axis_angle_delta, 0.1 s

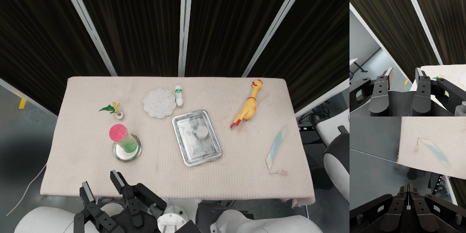R 241 -433 408, -9 -36 -93, 96 20 -17, 1. L 123 112 572, 71 65 -28, 47 -73 -49, 38. Camera 117 -1 893, 39 1 -92, 5 -100 1

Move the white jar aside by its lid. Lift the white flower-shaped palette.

right position: -0.8 1.2 7.8; rotation: 0.32 0.70 -0.64 5.7; gripper: 0.0
left position: 0.1 2.8 0.5; rotation: 0.49 -0.05 0.87 7.0; gripper: 3.8
